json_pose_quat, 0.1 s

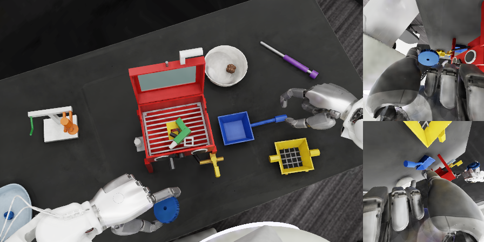R 411 -315 87, 17 59 -79, -97 23 -3, 30, tips -52 -75 198, -46 -110 197, -24 -75 100, -4 -78 94, 14 -85 84. L 296 68 165, -18 -49 -85, 59 -74 30, 59, tips -54 64 200, -54 136 201, -22 76 100, -2 78 94, 15 87 84. Camera 225 53 964, 29 -11 -95, -37 -93 0
{"right": {"position": [0.411, -0.315, 0.087], "rotation": [0.265, -0.589, 0.739, 0.191], "gripper": 0.030, "thumb": [-0.052, -0.075, 0.198], "index": [-0.046, -0.110, 0.197], "middle": [-0.024, -0.075, 0.100], "ring": [-0.004, -0.078, 0.094], "little": [0.014, -0.085, 0.084]}, "left": {"position": [0.296, 0.068, 0.165], "rotation": [0.216, 0.919, 0.285, -0.164], "gripper": 0.059, "thumb": [-0.054, 0.064, 0.200], "index": [-0.054, 0.136, 0.201], "middle": [-0.022, 0.076, 0.100], "ring": [-0.002, 0.078, 0.094], "little": [0.015, 0.087, 0.084]}}

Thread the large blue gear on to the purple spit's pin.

{"right": {"gripper": 0.031, "thumb": [-0.052, -0.076, 0.198]}, "left": {"position": [0.309, 0.039, 0.187], "rotation": [0.309, 0.861, 0.324, -0.242], "gripper": 0.046}}
